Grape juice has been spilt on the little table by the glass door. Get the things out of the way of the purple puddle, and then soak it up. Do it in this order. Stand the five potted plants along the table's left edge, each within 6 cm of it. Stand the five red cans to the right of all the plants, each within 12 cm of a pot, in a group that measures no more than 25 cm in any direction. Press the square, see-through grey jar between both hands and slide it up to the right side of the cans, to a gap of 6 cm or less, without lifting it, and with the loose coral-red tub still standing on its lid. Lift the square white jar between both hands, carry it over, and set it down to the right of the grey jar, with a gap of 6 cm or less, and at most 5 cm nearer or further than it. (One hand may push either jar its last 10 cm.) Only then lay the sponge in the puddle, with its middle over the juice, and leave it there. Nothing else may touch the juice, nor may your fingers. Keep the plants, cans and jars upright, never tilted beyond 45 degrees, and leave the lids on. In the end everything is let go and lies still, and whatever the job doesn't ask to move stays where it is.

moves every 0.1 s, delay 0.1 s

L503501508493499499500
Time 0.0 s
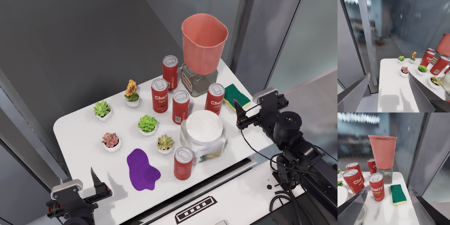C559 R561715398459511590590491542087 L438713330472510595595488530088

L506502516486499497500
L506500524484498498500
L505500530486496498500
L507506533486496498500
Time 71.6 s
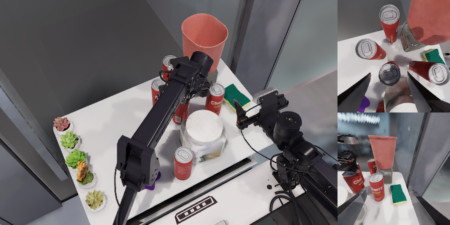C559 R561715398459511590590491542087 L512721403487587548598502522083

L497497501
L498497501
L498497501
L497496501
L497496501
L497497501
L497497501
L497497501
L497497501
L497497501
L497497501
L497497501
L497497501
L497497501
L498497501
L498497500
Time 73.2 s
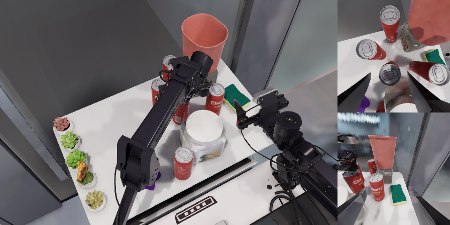C559 R561715398459511590590491542087 L512721403487587548597502522083

L498498500
L498499500
L498498500
L498498501
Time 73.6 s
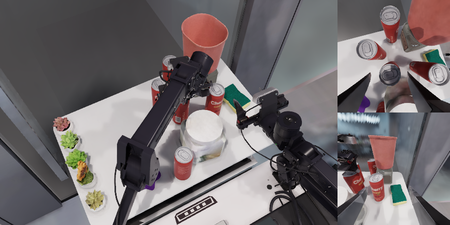C559 R561715398459511590590491542087 L512721403487587548597502522083

L499498501
L499497501
L498497501
L498498500
L498498500
L498498500
L498498500
L498498501
L499497501
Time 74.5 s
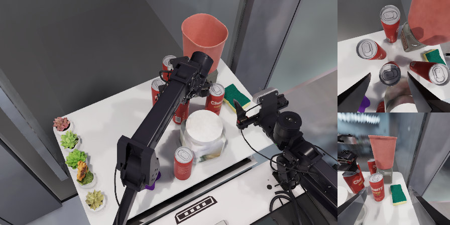C559 R561715398459511590590491542087 L511721403487587548597503522083

L499496501
L498498500
L498499500
L498499500
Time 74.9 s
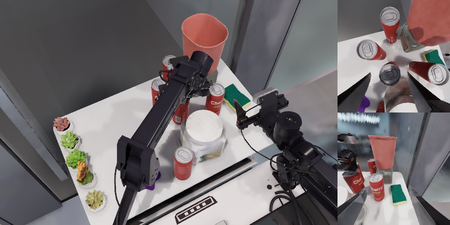C559 R561715398459511590590491542087 L512720403487587548597502522083

L498498500
L499498500
L499506501
L499513501
L499516502
L499510504
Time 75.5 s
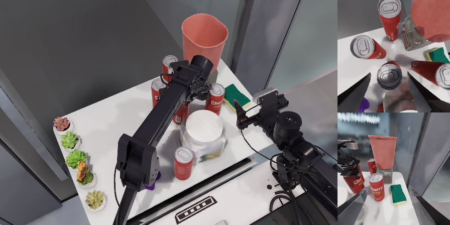C559 R561715398459511590590491542087 L512726403486588546597504522083

L499504505503499499500
L498500504503499499500
L498500503
L498501503
